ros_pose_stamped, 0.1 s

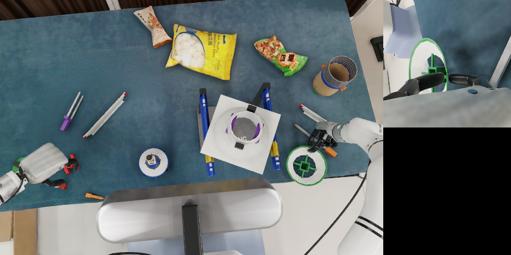R 325 -415 32, -50 60 -62, 61 -27 -75, 6, tips 3 104 111, -12 113 143, -18 69 92, -34 75 80, -50 77 69. L 318 337 169, -32 -27 -91, 66 -75 0, 39, tips -1 94 122, 17 129 147, 20 69 88, 37 74 78, 53 78 69. Camera 199 -6 1119, 22 -3 -97, -11 -99 0
right_pose: {position: {x: 0.3251, y: -0.4153, z: 0.0320}, orientation: {x: -0.793, y: -0.428, z: 0.085, w: 0.426}}
right_gripper: {position: 0.0060}
right_thumb: {thumb_x: 0.0029, thumb_y: 0.1040, thumb_z: 0.1108}
right_index: {index_x: -0.0124, index_y: 0.1130, index_z: 0.1433}
right_middle: {middle_x: -0.0179, middle_y: 0.0694, middle_z: 0.0924}
right_ring: {ring_x: -0.0344, ring_y: 0.0748, ring_z: 0.0805}
right_little: {little_x: -0.0505, little_y: 0.0769, little_z: 0.0689}
left_pose: {position: {x: 0.3179, y: 0.3374, z: 0.1687}, orientation: {x: 0.915, y: 0.343, z: -0.200, w: 0.074}}
left_gripper: {position: 0.0387}
left_thumb: {thumb_x: -0.0007, thumb_y: 0.0945, thumb_z: 0.1225}
left_index: {index_x: 0.0166, index_y: 0.1293, index_z: 0.1468}
left_middle: {middle_x: 0.0205, middle_y: 0.0688, middle_z: 0.0876}
left_ring: {ring_x: 0.0371, ring_y: 0.0739, ring_z: 0.0779}
left_little: {little_x: 0.0532, little_y: 0.0776, little_z: 0.0691}

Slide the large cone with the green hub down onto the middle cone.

right_pose: {position: {x: 0.3246, y: -0.4154, z: 0.0315}, orientation: {x: -0.792, y: -0.430, z: 0.089, w: 0.424}}
right_gripper: {position: 0.0000}
right_thumb: {thumb_x: 0.0033, thumb_y: 0.1047, thumb_z: 0.1089}
right_index: {index_x: -0.0123, index_y: 0.1106, index_z: 0.1424}
left_pose: {position: {x: 0.3181, y: 0.3374, z: 0.1689}, orientation: {x: 0.915, y: 0.343, z: -0.201, w: 0.073}}
left_gripper: {position: 0.0450}
left_thumb: {thumb_x: -0.0008, thumb_y: 0.0949, thumb_z: 0.1220}
left_index: {index_x: 0.0166, index_y: 0.1287, index_z: 0.1467}
